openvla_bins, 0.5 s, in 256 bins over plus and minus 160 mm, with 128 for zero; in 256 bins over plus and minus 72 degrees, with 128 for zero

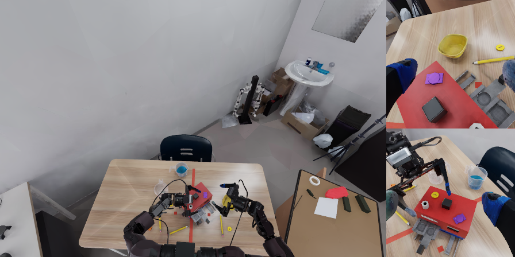R 122 335 908, -83 -18 53, 50 -67 55, 90. L 41 414 1017, 95 14 28, 0 89 -45, 90. Camera 1238, 1 -67 -74

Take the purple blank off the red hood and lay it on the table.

160 149 183 105 160 128 142 136 125 143 117 100 97 90
